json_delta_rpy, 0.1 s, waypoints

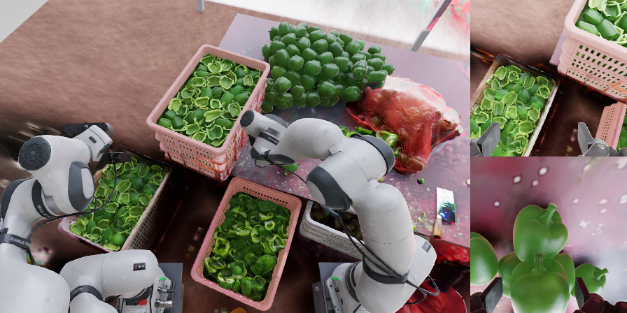R 582 -183 72, 16 -53 -84, 97 22 4, 83. L 346 441 390, 45 -2 -89, 2 -100 3, 89. Camera -82 37 1186, 48 1 -88, 0 -100 -1

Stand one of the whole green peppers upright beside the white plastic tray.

{"right": {"position": {"x": 0.1, "y": 3.4, "z": -2.1}, "rotation": {"roll": 1.5, "pitch": 0.4, "yaw": 0.2}, "grip": 0.89}}
